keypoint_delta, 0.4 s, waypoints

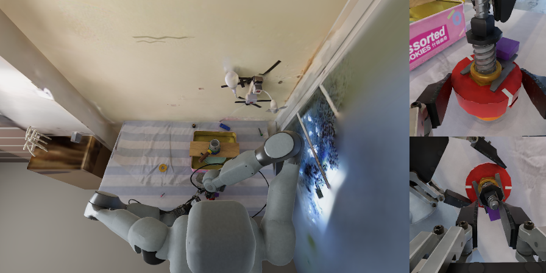R 21 1175 199, 2 100 -1, 41 0 91, 25. L 19 1248 203, 78 35 52, 55 0 -83, 68. Camera 1293, -1 90 43, 100 1 0

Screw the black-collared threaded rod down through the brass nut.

R499500501495500498499500506 L500500500492500513508500487
